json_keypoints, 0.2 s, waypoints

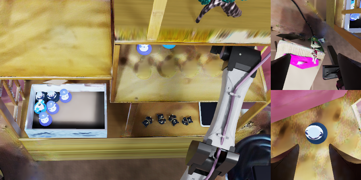R 440 -382 334, 71 -26 -65, -34 -94 0, 56. L 280 391 308, 45 -4 -89, -3 -100 3, 87. Camera -110 -6 1166, 43 -10 -90, -3 -100 9
{"right": {"points": [354.4, -351.4, 412.8, 452.5, -346.5, 334.2, 427.2, -417.9, 334.6]}, "left": {"points": [225.4, 395.1, 414.8, 278.3, 337.3, 309.4, 281.2, 444.2, 306.5]}}

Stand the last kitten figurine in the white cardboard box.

{"right": {"points": [367.7, -355.7, 412.3, 466.3, -350.8, 334.1, 440.6, -422.8, 334.5]}, "left": {"points": [225.4, 395.0, 415.0, 278.4, 337.2, 309.6, 281.3, 444.1, 306.8]}}
